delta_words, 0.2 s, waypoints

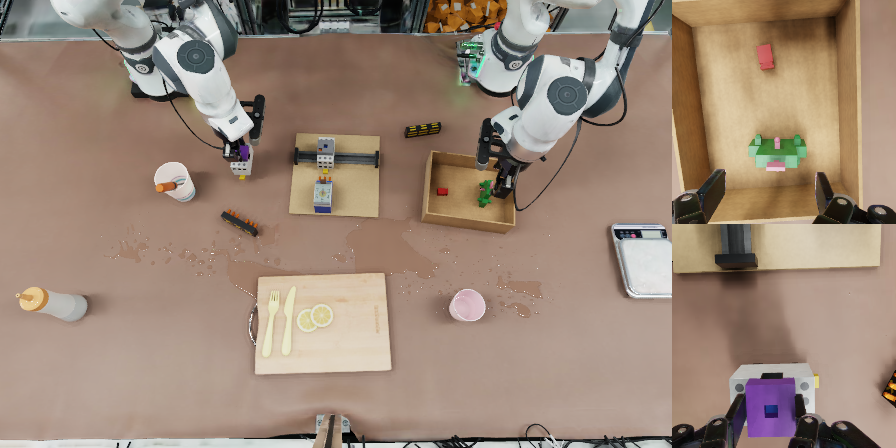R -271 947 549, -1 100 0, -4 0 -100, 40. L 403 943 457, 0 100 0, 24 0 97, 72. Camera 1056, -1 94 34, 100 1 0

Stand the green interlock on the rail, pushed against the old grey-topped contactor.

R down 1 tipaway 0 close 40 L right 4 down 21 tipaway 0
